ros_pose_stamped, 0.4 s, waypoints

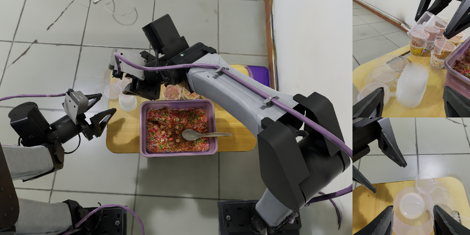R 337 101 146, 9 72 -68, 99 -12 0, 39. L 303 174 95, 62 -75 -23, -74 -65 16, 59. Camera 60 1 727, 30 -3 -95, -4 -100 2
right_pose: {position: {x: 0.3373, y: 0.1015, z: 0.1456}, orientation: {x: -0.687, y: -0.608, z: -0.298, w: 0.263}}
right_gripper: {position: 0.0390}
left_pose: {position: {x: 0.3033, y: 0.1741, z: 0.0953}, orientation: {x: 0.732, y: -0.277, z: 0.539, w: 0.311}}
left_gripper: {position: 0.0593}

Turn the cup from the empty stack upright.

right_pose: {position: {x: 0.3519, y: 0.1085, z: 0.1688}, orientation: {x: -0.692, y: -0.494, z: -0.416, w: 0.323}}
right_gripper: {position: 0.0372}
left_pose: {position: {x: 0.3002, y: 0.1719, z: 0.1445}, orientation: {x: 0.771, y: -0.111, z: 0.455, w: 0.432}}
left_gripper: {position: 0.0602}
